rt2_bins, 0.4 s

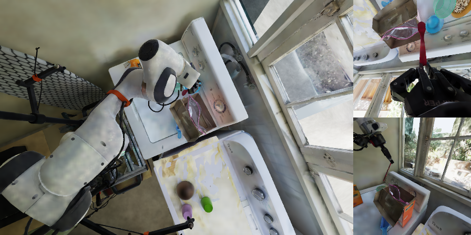R 531 76 417, 46 -24 -86, 35 93 -8, 16. Camera 358 -79 1171, 3 7 -100, 92 -40 0

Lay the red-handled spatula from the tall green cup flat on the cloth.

0 142 44 109 75 180 160 254
